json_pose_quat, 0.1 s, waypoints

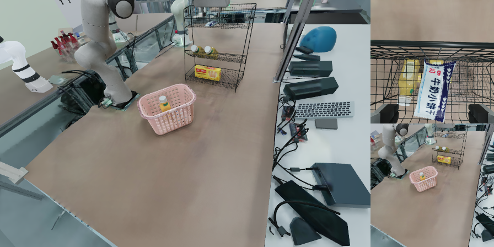R 523 444 412, -2 -1 -100, 100 -5 -2, 73. Camera 855 -548 655, -36 56 -75, 90 42 -12
{"arm": {"position": [0.523, 0.444, 0.412], "rotation": [0.003, -0.725, -0.689, 0.008], "gripper": 0.073}}

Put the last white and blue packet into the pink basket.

{"arm": {"position": [0.521, 0.441, 0.381], "rotation": [-0.002, -0.734, -0.679, -0.002], "gripper": 0.072}}
